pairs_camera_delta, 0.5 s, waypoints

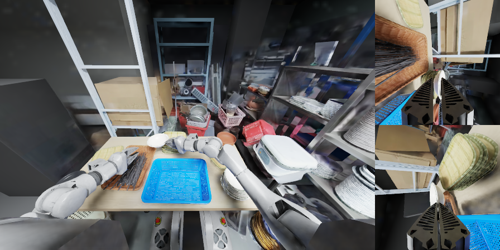R -139 119 704, -78 5 63, 32 89 33, 2. L -307 155 628, 16 -18 97, 5 -98 -19, 23. Base. Camera 683, 0 -84 -55

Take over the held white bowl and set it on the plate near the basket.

R: position x=+0 y=+0 z=+0 rotation rx=+0.0 ry=+0.0 rz=+0.1 grip=-2 | L: position x=+58 y=-6 z=+0 rotation rx=+1.4 ry=+1.8 rz=+1.9 grip=+5 | base forward=+0 left=+0 turn_left=+0.0
